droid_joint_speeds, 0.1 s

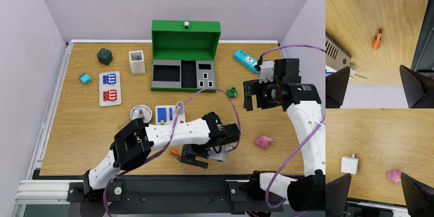R joints 0 68 70 -57 -6 -9, 276 -291 205, 56 11 -82, 19 -98 0, 82. L joints -75 125 108 -80 -11 26, 145 -28 83, 14 17 -98, -97 20 -11, 82. Camera -172 50 947, 49 0 -87, 0 -100 0

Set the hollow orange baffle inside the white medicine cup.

[0.00, 0.00, 0.00, 0.00, 0.00, 0.00, 0.00, 0.02, -0.01, -0.09, 0.07, 0.09, 0.11, 0.00]
